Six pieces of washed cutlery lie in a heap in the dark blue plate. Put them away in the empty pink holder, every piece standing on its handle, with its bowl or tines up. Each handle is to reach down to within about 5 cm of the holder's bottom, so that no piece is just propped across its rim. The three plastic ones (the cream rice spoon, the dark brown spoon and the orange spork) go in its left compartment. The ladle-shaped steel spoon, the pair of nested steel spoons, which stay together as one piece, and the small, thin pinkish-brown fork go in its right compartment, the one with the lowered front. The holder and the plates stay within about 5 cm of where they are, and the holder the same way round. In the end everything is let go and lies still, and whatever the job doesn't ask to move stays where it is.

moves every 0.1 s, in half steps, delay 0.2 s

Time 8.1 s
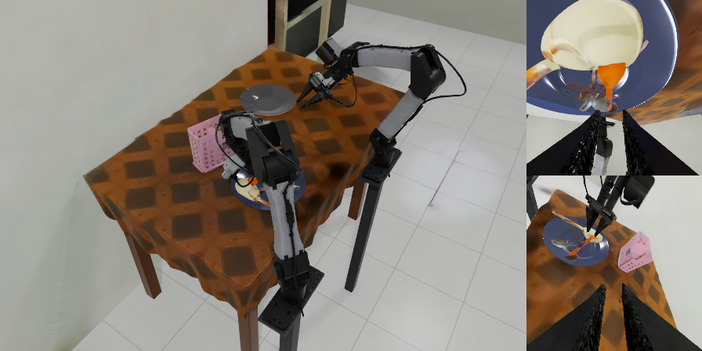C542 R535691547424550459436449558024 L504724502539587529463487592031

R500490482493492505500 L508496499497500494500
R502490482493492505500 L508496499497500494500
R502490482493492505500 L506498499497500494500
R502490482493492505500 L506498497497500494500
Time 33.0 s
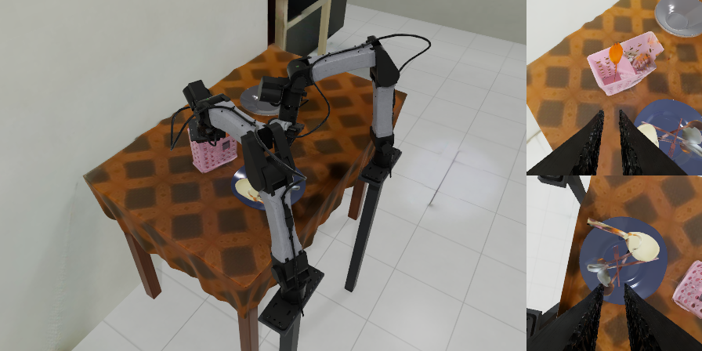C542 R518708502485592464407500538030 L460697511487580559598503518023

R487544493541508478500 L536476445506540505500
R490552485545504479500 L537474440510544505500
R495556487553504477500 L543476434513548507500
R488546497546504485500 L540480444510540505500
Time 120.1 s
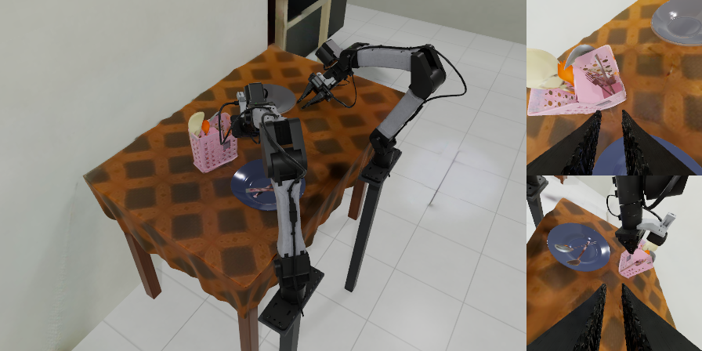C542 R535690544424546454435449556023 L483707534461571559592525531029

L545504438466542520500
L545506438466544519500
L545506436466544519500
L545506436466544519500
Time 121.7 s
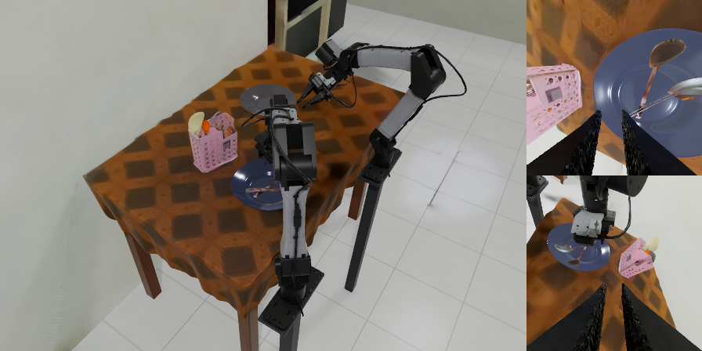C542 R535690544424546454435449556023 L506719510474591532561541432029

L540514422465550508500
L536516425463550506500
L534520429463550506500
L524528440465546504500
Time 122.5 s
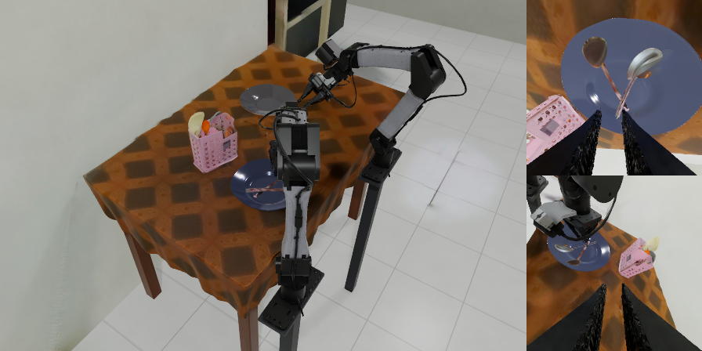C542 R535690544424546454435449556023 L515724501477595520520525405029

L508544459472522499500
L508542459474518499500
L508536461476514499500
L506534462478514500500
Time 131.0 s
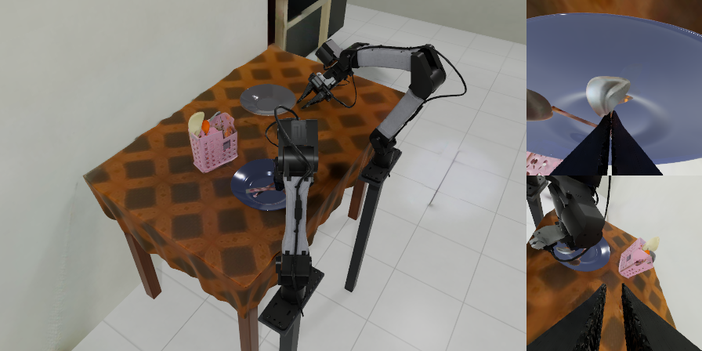C542 R535690544424546454435449556023 L517742499478597504498504400003

L501380510536500498497
L501402506530500499497
L502424504524500499497
L500450500516500500497
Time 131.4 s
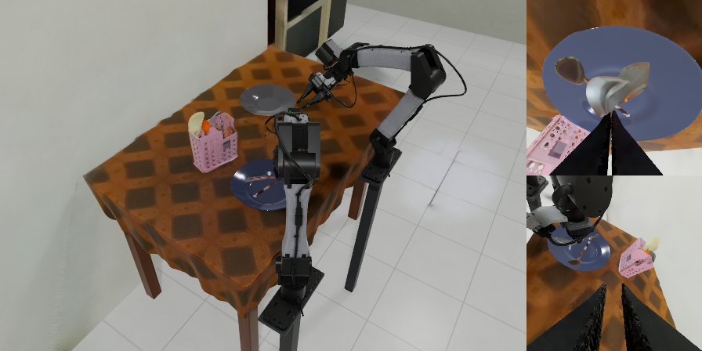C542 R535690544424546454435449556023 L517728500479596518498518402003

L500464500512500499497
L500468502510500499497
L500468502510500499497
L500468502510500499497
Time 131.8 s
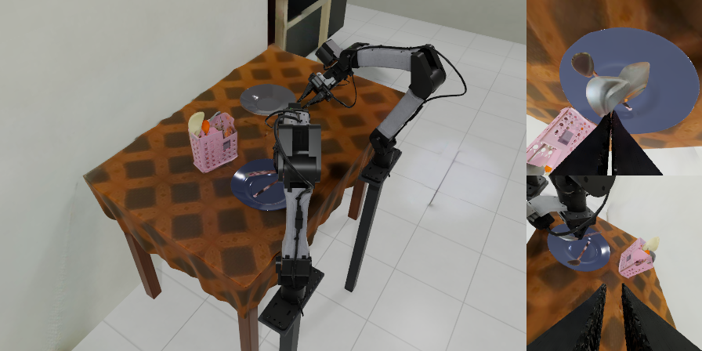C542 R535690544424546454435449556023 L517724500479595522498522402003

L500466502510500499497
L502466502510500499497
L500468502510500499497
L500468502510500499497
L500468502510500499497
L500468502510500499497
L502468502510500499497
L500470502510500499497
L500478502508500501497
L500488502
L500492502
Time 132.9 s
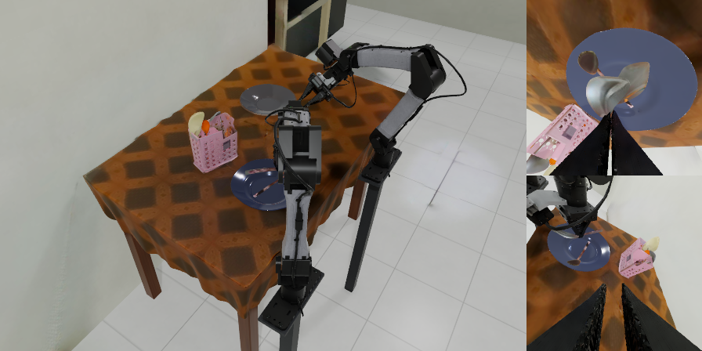C542 R535690544424546454435449556023 L517721500479595525498525403003

L500492500
L502492502
L502492502
L502492502
L500492502
L500492502
L500490502
L500490504
L500490504
L498490502504496500497
L498490502506494501497
L493478505512484499497
L489466509518476500497
L484448514528466499497
L478436518536458500497
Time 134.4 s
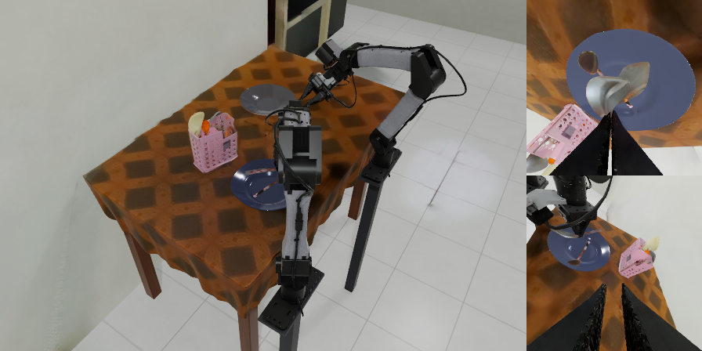C542 R535690544424546454435449556023 L517721500479595525500525403003

L476428522540452498497
L473428523542450498497
L475428530545450497497
L474424533547450495497
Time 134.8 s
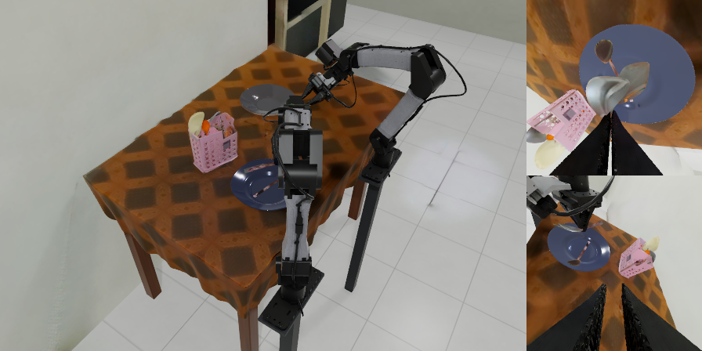C542 R535690544424546454435449556023 L515713500475592531517536408003

L474420537551450493497
L474412539553450494497
L473406541557450492497
L471402543559450492497
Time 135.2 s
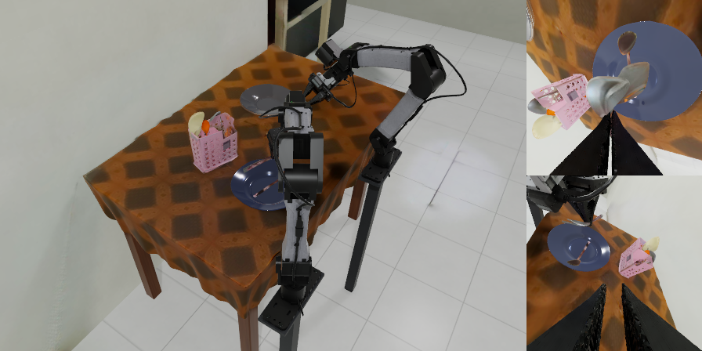C542 R535690544424546454435449556023 L512707501469587538536547420003

L471396545561450490497
L471392547563452491497
L471392547564452489497
L467394547566452487497
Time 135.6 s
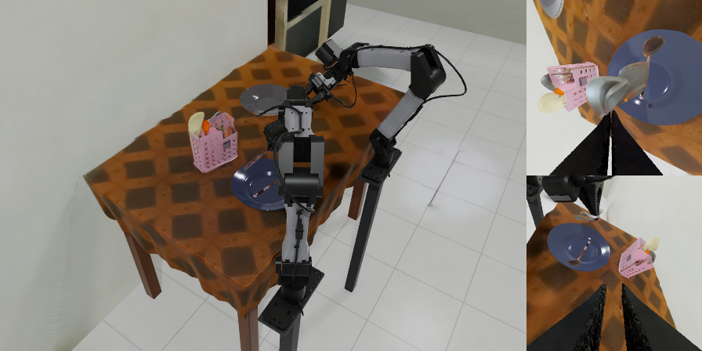C542 R535690544424546454435449556023 L509700503463581545553558438003

L463400548566452487497
L459404550568454485497
L454408551570454485497
L446410553570452485497
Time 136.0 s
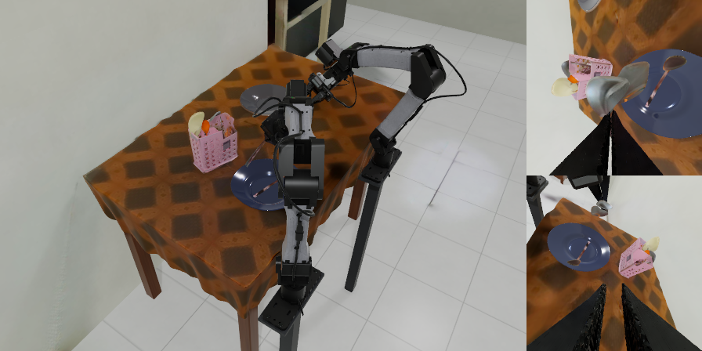C542 R535690544424546454435449556023 L506693507458575551565564460003

L442414552570452485497
L442420550570454485497
L442424550570456483497
L443432548570456483497
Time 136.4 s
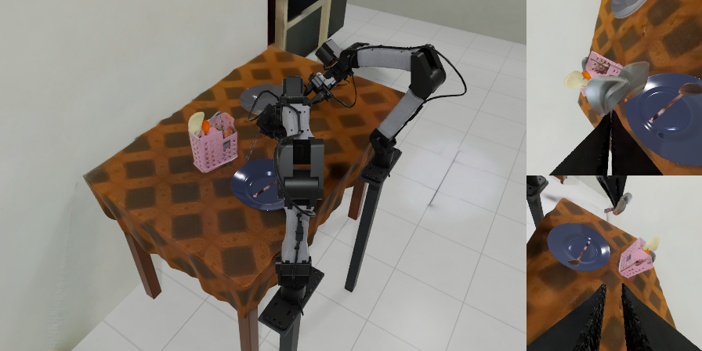C542 R535690544424546454435449556023 L501687511452566558575565488003

L443436546568456483497
L443440546568458483497
L443442548568458483497
L441450548566460483497
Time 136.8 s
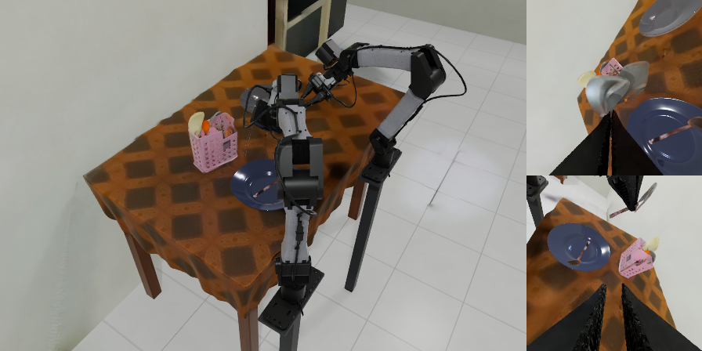C542 R535690544424546454435449556023 L495681516446555564579559516003

L440456550566460483497
L441458548566462481497
L441456546566462481497
L443454544568462481497
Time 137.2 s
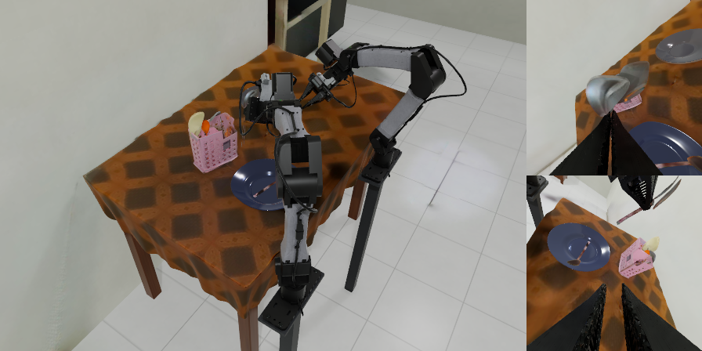C542 R535690544424546454435449556023 L489676520440545566579545541003

L441452544568464483497
L441448546570466483497
L439444548574466484497
L438440550576468484497
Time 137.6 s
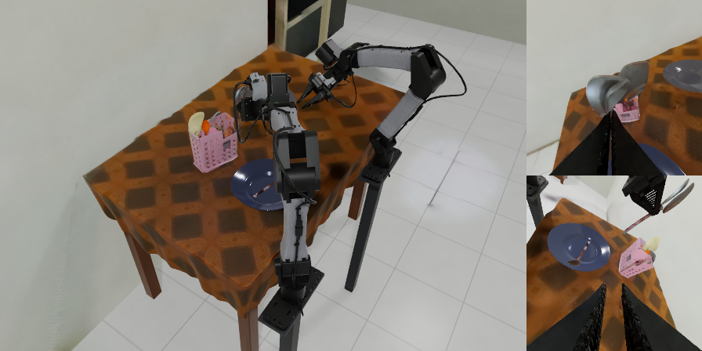C542 R535690544424546454435449556023 L484675524435538566576530558003

L442436552576470486497
L447434547572474487497
L451436541567478491497
L461442528555482494497
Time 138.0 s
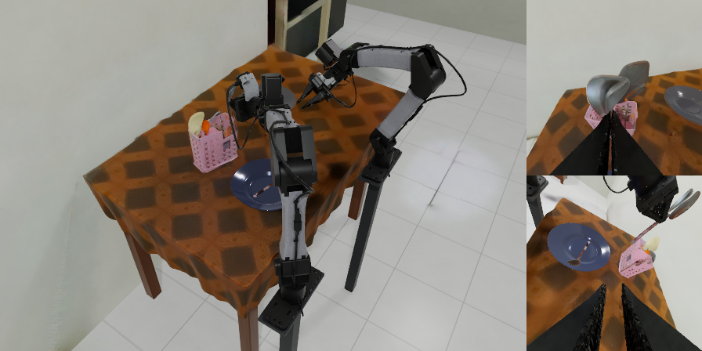C542 R535690544424546454435449556023 L477675530429528565569508572003

L463446524549484495497
L465448522545484497497
L465450524545486497497
L463456524543486496497
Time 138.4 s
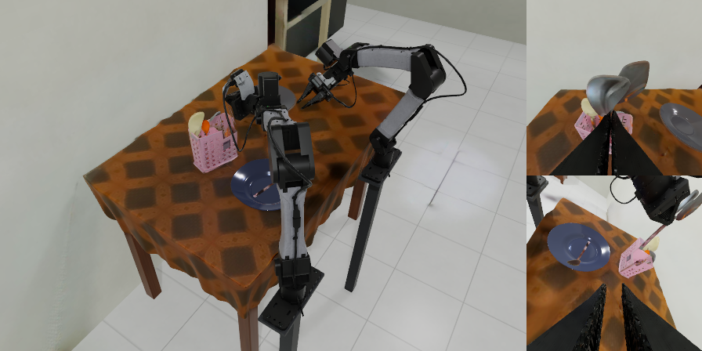C542 R535690544424546454435449556023 L474673534426521564565494576003

L468460519538486498497
L468458517536488498497
L470458517536488498497
L472458515532488499497
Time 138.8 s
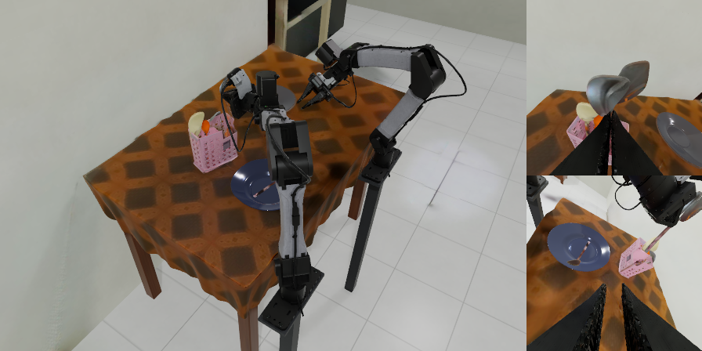C542 R535690544424546454435449556023 L472672536425517564562486577003

L475460511530490499497
L477466508526490501497
L477466508524492501497
L477468506524492501497
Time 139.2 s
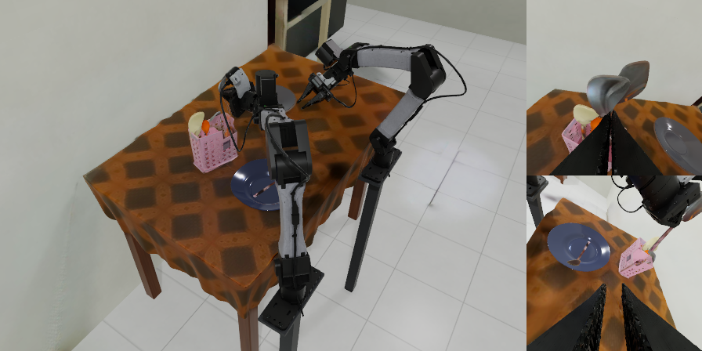C542 R535690544424546454435449556023 L471671537424515563561482577003

L479468508522492500497
L479468508522492500497
L479468508522492502497
L479470508522492502497
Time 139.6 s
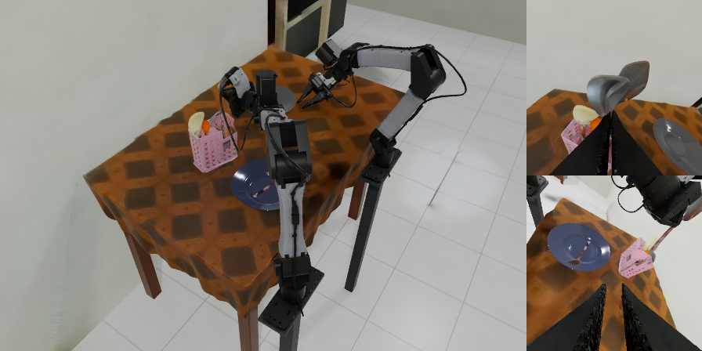C542 R535690544424546454435449556023 L471671537424515563560481577003

L479470508522492502497
L479470506520492502497
L479472506520492502497
L479472506520492502497
L479472506520492502497
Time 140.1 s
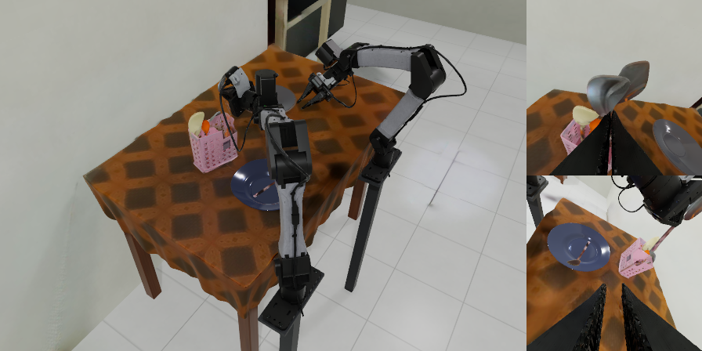C542 R535690544424546454435449556023 L471671537424514563560480577003

L479472506520492502497
L479472506520492502497
L483474506518494502497
L489474505516496500497
L496478504512498499497
L498480502510500501497
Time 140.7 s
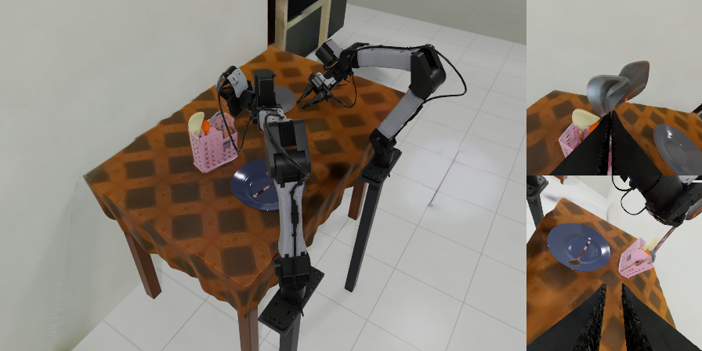C542 R535690544424546454435449556023 L469670538422512562558478578003

L500486502508500501497
L500490502508500501497
L500492502506500501497
L500492502
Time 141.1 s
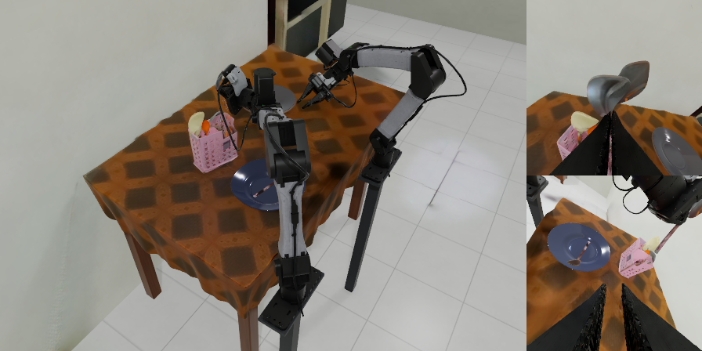C542 R535690544424546454435449556023 L468668538422510561558476578003

L500494502
L500494502
L500508502500500500497
L500522500494500499497
L500548504490500499497
L497572506484500496497
L499600510478500496497
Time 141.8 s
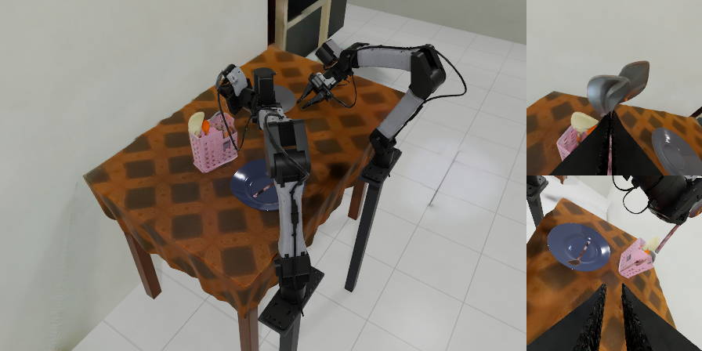C542 R535690544424546454435449556023 L468668538421510561558475578003

L501616510474500495497
L503622510474500495497
L505620509474502495497
L506586505482502496497
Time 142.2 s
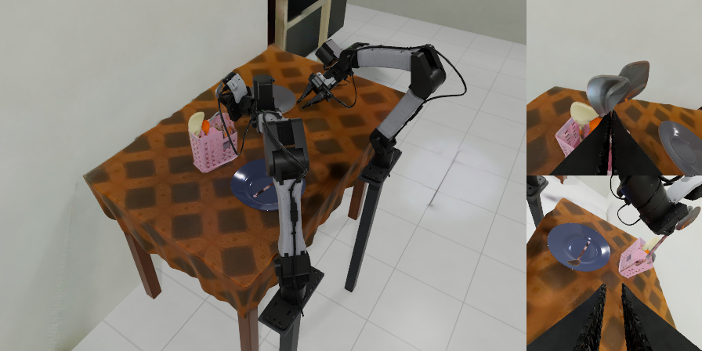C542 R535690544424546454435449556023 L468679540422516560557481580003

L508584505482502498497
L510580505484502498497
L510574505484502498497
L510576505484502496497
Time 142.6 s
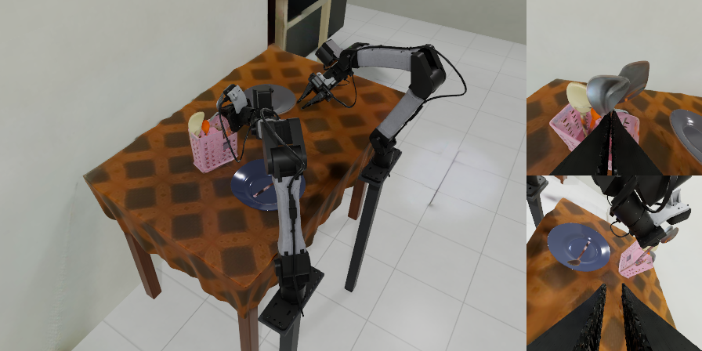C542 R535690544424546454435449556023 L467692541422522558557488581003

L510566503486502499497
L510554503488502499497
L512552503490502499497
L510546503490502499497
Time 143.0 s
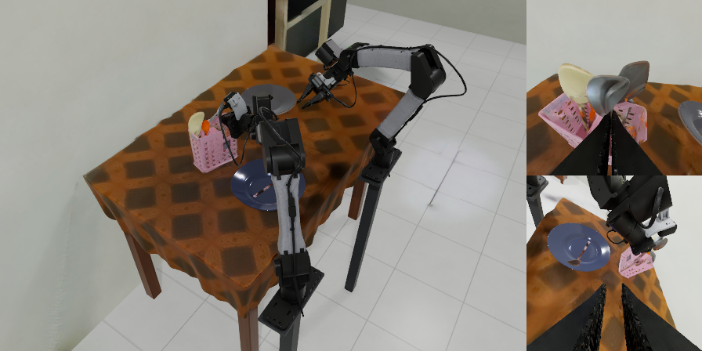C542 R535690544424546454435449556023 L467700542422526557557492582003

L510538501492502499497
L508534501494502499497
L510532503494502499497
L510534503494502499497
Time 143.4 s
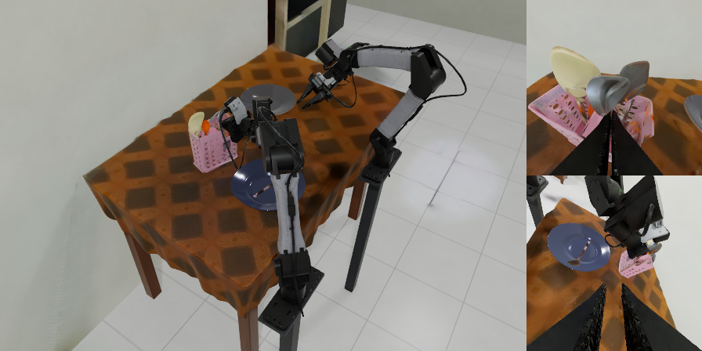C542 R535690544424546454435449556023 L467705542422529556557494582003

L510534503494502499497
L508530503
L508526503496502500497
L510520503
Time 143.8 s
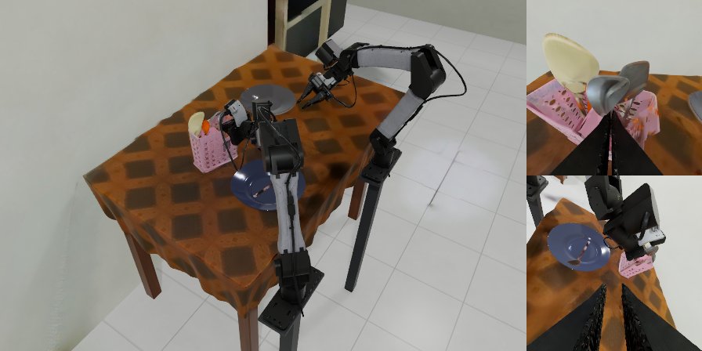C542 R535690544424546454435449556023 L467708543422530555557496582003

L510516503
L510512503
L510512503
L508510503
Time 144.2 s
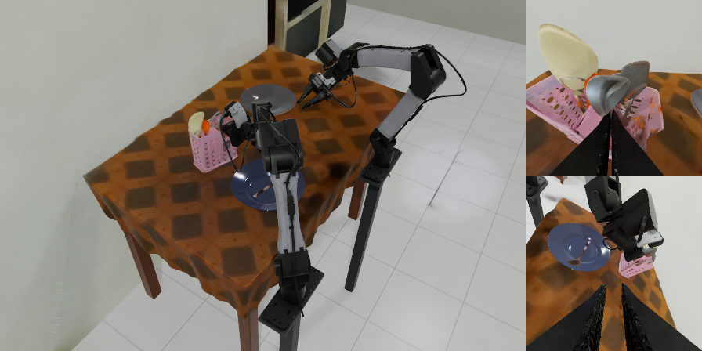C542 R535690544424546454435449556023 L467710543422531555557497582003

L506508503
L506504501
L506504501
L506504501
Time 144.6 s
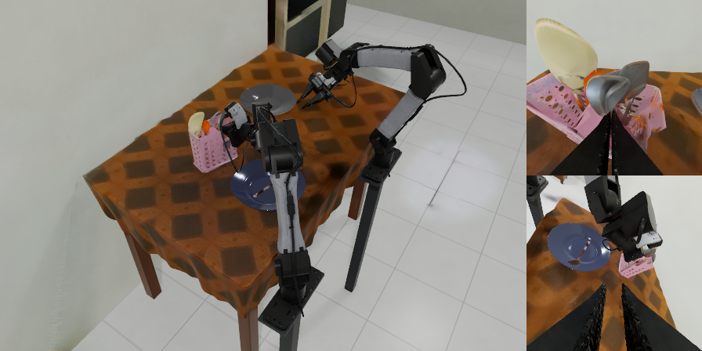C542 R535690544424546454435449556023 L467711543422531555557497582003

L506504501
L506504501
L506504501
L506504501
L506506501
L504506500
L504506498
L502506498
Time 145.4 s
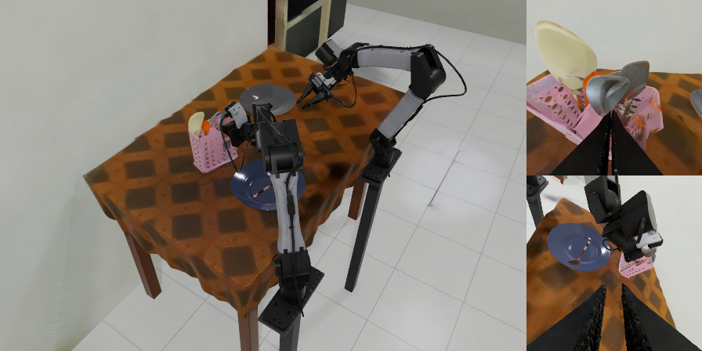C542 R535690544424546454435449556023 L468710543422530555557497582003

L502508498
L502508498
L502508498
L502508498
L502508498
L502506498
L502504498
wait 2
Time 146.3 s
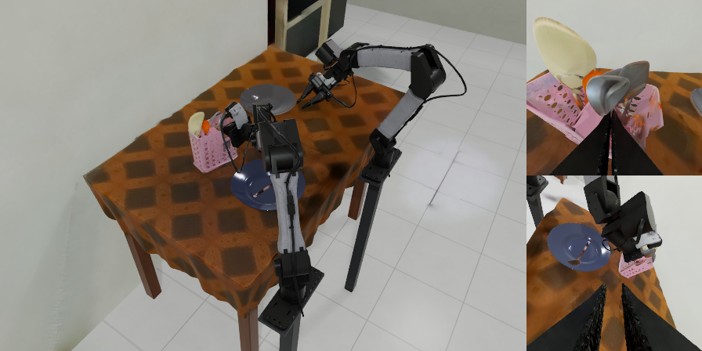C542 R535690544424546454435449556023 L468711543423531555557497582003

hold
hold
L500500500498500500521
L500498500500500500521
L500498500500500500515
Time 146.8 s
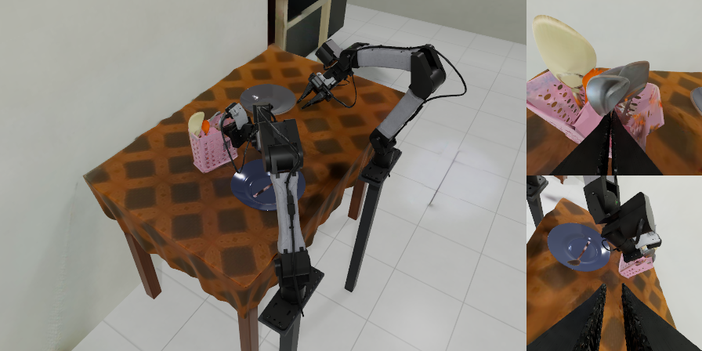C542 R535690544424546454435449556023 L468711543423531555557497582005

hold
hold
hold
hold
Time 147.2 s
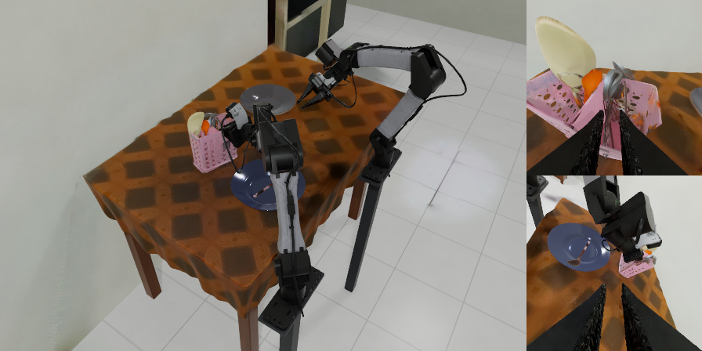C542 R535690544424546454435449556023 L468711543423531555557497582023

hold
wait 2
L500500500496500496507
L502500498495500493507
L502498498490500485500
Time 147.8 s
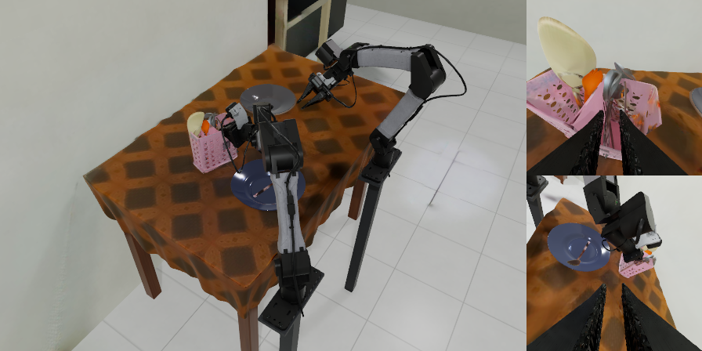C542 R535690544424546454435449556023 L468711543423531555557497582024

L504492500486500478500
L504484500481502468500
L506486497476502461500
L518486486474504461500
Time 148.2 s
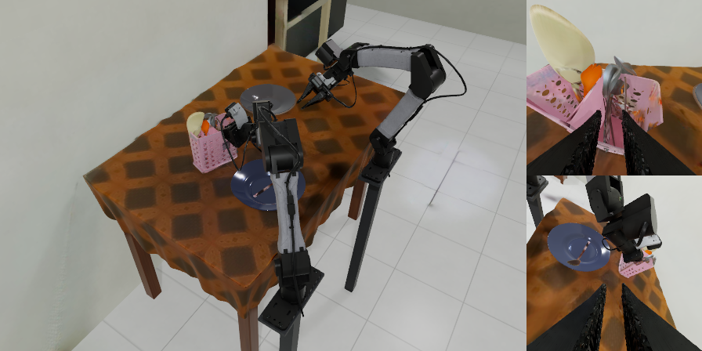C542 R535690544424546454435449556023 L469712543424538553557498582029

L521490472472504463500
L531494453473506469500
L540480446480508476500
L548462443484512484500
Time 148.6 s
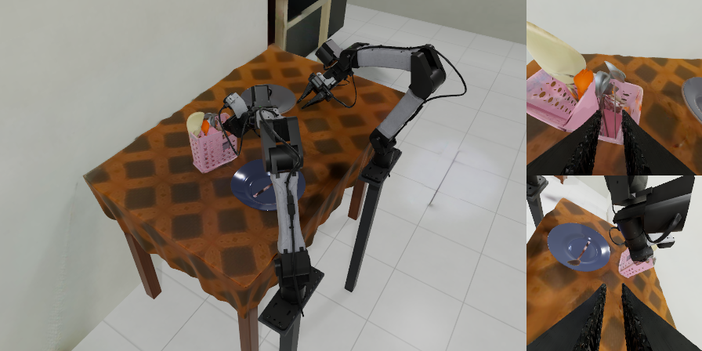C542 R535690544424546454435449556023 L472709544433553551558497581029

L554436445489514493500
L556440450484520498500
L555460454478526502500
L547486455466530502500
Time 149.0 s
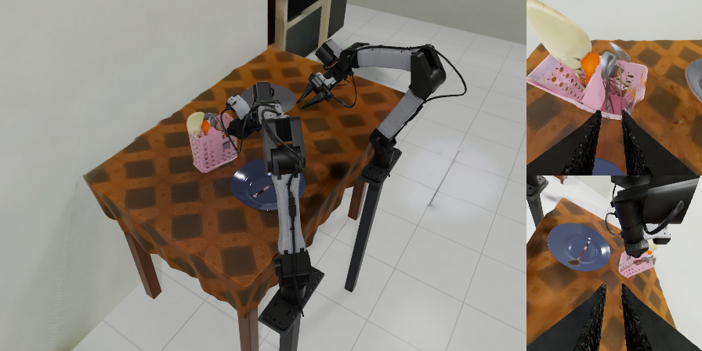C542 R535690544424546454435449556023 L477708538438562548562500579029

L541500454457534506500
L539502454455536505500
L543496456455538505500
L543490456457540506500
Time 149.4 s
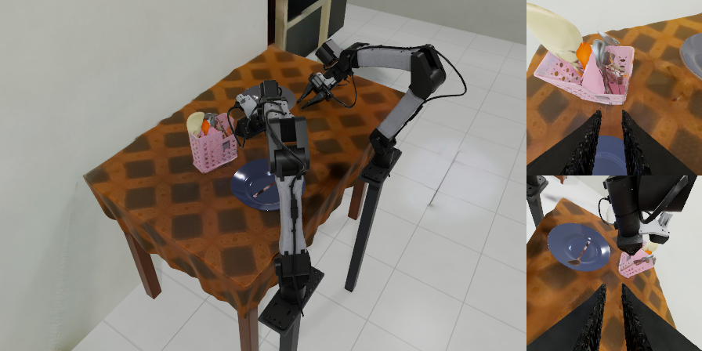C542 R535690544424546454435449556023 L484708534443569546571512569029

L543486458457540506500
L542480460459542506500
L542478462461542504500
L542482460459542504500
